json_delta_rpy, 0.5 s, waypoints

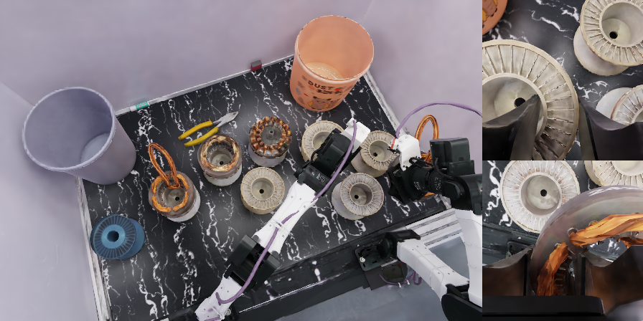R 165 -314 228, 41 14 -90, 28 -96 -2, 35. L 325 -244 153, 38 -75 -54, -88 -47 3, 39. Camera 122 145 1045, 29 -11 -95, -33 -94 0

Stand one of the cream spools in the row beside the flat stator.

{"right": {"position": {"x": 0.0, "y": 0.0, "z": -0.2}, "rotation": {"roll": 0.1, "pitch": 0.0, "yaw": 0.0}, "grip": 0.00}, "left": {"position": {"x": 33.5, "y": -20.0, "z": -55.9}, "rotation": {"roll": 4.4, "pitch": 0.7, "yaw": -3.9}, "grip": 0.00}}
